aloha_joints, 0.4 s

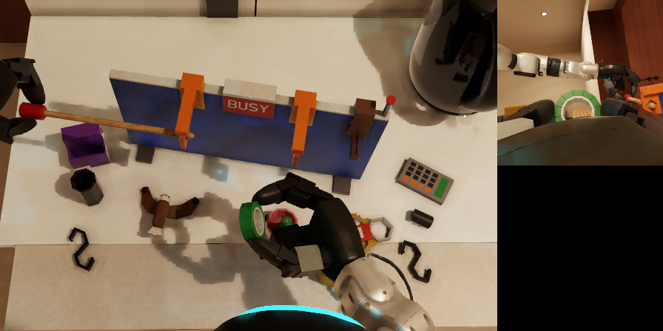R joints -5 -24 25 -28 48 30 -18, 246 25 198, -1 92 39, 99 7 -14, 44, tips -31 56 128, -29 108 123, -56 44 54. L joints -45 79 -55 31 -14 -9 1, 365 318 176, 22 -27 -94, 97 -6 24, 17, tips 6 74 129, 2 96 132, 43 41 59. Camera 16 30 871, 40 2 -92, 10 -100 2
[-0.779, 1.370, -0.962, 0.542, -0.244, -0.154, 0.023, 0.17, 0.006, 0.074, 0.129, 0.002, 0.096, 0.132, 0.043, 0.041, 0.059, -0.094, -0.425, 0.445, -0.486, 0.842, 0.532, -0.316, 0.46, -0.031, 0.056, 0.128, -0.029, 0.108, 0.123, -0.056, 0.044, 0.054]

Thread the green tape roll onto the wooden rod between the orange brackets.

[-0.779, 1.370, -0.962, 0.542, -0.244, -0.154, 0.023, 0.00, 0.006, 0.074, 0.129, 0.002, 0.097, 0.132, 0.043, 0.041, 0.059, -0.183, -0.312, 0.689, -0.267, 1.257, 0.138, -0.562, 0.32, -0.031, 0.056, 0.128, -0.029, 0.109, 0.124, -0.056, 0.044, 0.054]
